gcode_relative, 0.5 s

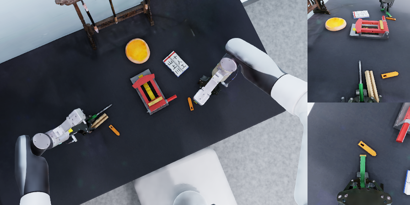R 446 -193 15, -20 34 -92, 86 51 0, 11. L 493 271 17, 20 -65 -73, -96 -29 0, 10. Camera 332 64 1274, 11 -4 -99, -34 -94 0

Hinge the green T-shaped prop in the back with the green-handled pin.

T1 G91 G1 X6.0 Y30.3 Z52.0 A-2.9 B-2.3 C-4.8 S0.0
T2 G91 G1 X-7.3 Y-40.1 Z39.8 A-0.6 B-0.3 C-2.9 S0.0
